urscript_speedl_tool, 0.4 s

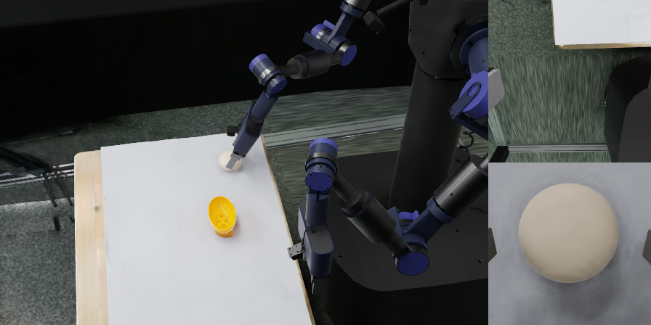R -32 1548 1662, -40 91 8, 19 0 98, 90. L 156 1374 1073, 1 100 0, -15 0 99, 90. Camera 1598, 0 69 72, 100 0 0

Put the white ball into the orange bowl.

speedl(in_tool([-0.002, -0.001, 0.044, 0.00, 0.00, 0.00]), a=5) # right
rq_move(1) # right
speedl(in_tool([0.000, 0.000, 0.000, 0.00, 0.00, 0.00]), a=5) # left
rq_move(1) # left
